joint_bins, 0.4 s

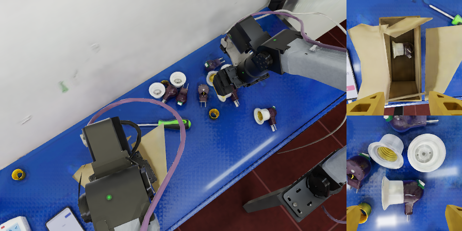R joints 2 96 62 -40 -1 11, 351 -216 80, 28 3 -96, -15 -99 -7, 82. L joints -14 77 75 -70 -3 -8, 276 169 218, 33 -3 -94, -9 -100 0, 39. Camera 129 149 816, 30 -21 -93, -58 -82 0

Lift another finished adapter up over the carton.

130 140 111 150 128 133 225 128 128 128 128 128 128 105
